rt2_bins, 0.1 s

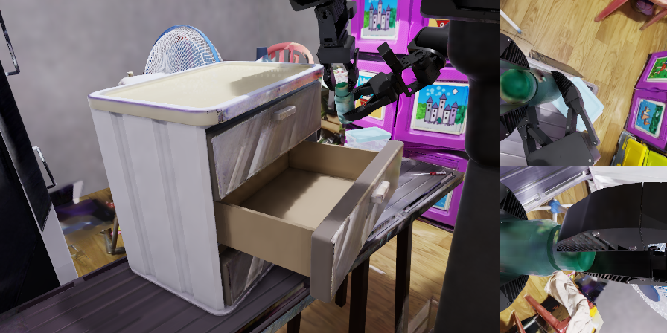R 434 -103 181, 70 50 -51, 71 -58 40, 53. L 421 -69 257, 15 -44 -89, -94 -33 0, 38. Camera -162 733 457, 72 -57 -40, -64 -77 -7

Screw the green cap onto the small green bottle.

0 128 128 128 128 128 128 149 128 128 128 133 117 104 171
